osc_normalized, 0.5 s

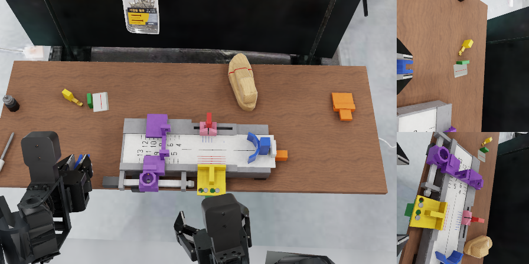R 341 -33 187, 76 24 -61, 29 -96 -1, 85. L 424 216 167, 75 2 -66, 6 -100 4, 19. Camera 144 -27 936, 42 2 -91, 5 -100 0

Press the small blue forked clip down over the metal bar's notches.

[0.000, 0.000, 0.000, 0.000, 0.000, 0.000, -0.60, -0.015, -0.215, 0.115, -0.136, 0.535, -0.030, 1.00]
